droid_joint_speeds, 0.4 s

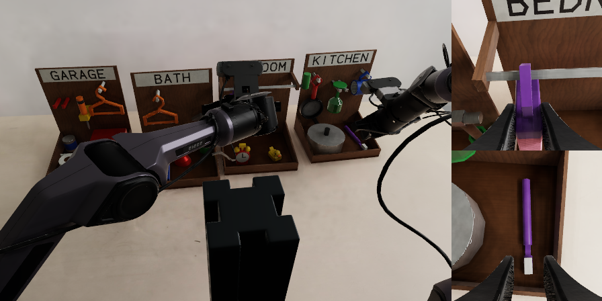R joints -26 124 -85 28 31 -49, 504 -414 63, 49 8 -86, 16 -99 -1, 23. L joints -53 145 -131 61 55 -79, 511 -77 156, 87 7 -49, 6 -100 -4, 20. Camera -132 -8 579, 76 -5 -65, -7 -100 0

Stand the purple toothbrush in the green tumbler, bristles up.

[0.03, 0.07, -0.07, 0.03, -0.02, -0.02, 0.77, 0.00, 0.00, 0.00, 0.00, 0.00, 0.00, 0.62]
